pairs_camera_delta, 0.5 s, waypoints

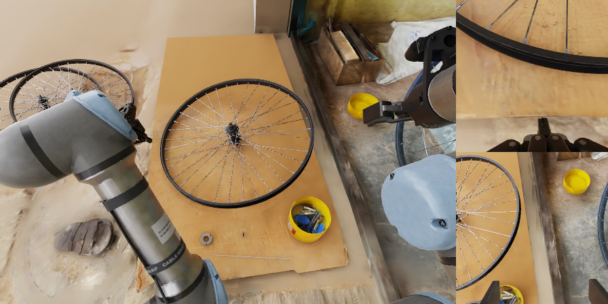R 326 -61 539, 8 11 99, 100 -1 -8, 88. L -317 -47 1095, 61 40 69, 11 82 -57, 0. Camera 871, -5 -57 -82

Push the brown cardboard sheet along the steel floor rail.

L: position x=+10 y=+0 z=-1 rotation rx=-0.1 ry=+0.1 rz=-0.1
